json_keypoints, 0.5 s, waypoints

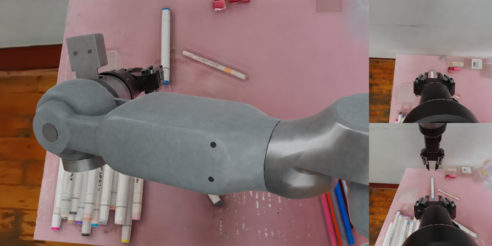R 461 105 95, 54 3 -84, 6 -100 0, 36. L 618 119 89, 15 1 -99, 4 -100 0, 35. Camera 152 -201 855, 26 29 -92, 8 -96 -28
{"right": {"points": [395.8, 101.1, 196.0, 459.1, 132.6, 95.2, 462.5, 77.0, 95.3]}, "left": {"points": [600.1, 118.6, 207.7, 619.6, 91.7, 89.1, 617.2, 147.0, 89.1]}}

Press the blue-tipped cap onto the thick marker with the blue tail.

{"right": {"points": [395.1, 103.0, 196.6, 458.1, 135.2, 95.7, 461.7, 78.9, 95.8]}, "left": {"points": [601.5, 119.6, 209.6, 621.9, 92.2, 91.2, 619.3, 148.3, 91.1]}}
